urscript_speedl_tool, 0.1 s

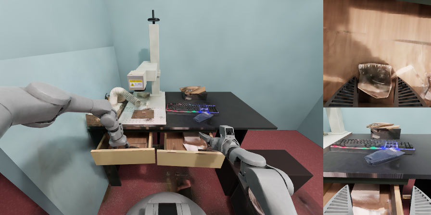R 297 501 544, 0 41 91, 100 0 0, 119. L -272 683 559, 2 99 13, 99 -4 11, 76. Base. Camera 510, 0 50 87, 100 0 0

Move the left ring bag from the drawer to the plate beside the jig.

speedl(in_tool([0.000, 0.000, 0.000, 0.00, 0.00, 0.00]), a=5) # right
rq_move(3) # right
speedl(in_tool([-0.001, -0.008, 0.000, 0.00, 0.00, 0.00]), a=5) # left
rq_move(95) # left
set_base([0.000, 0.000, 0.00])
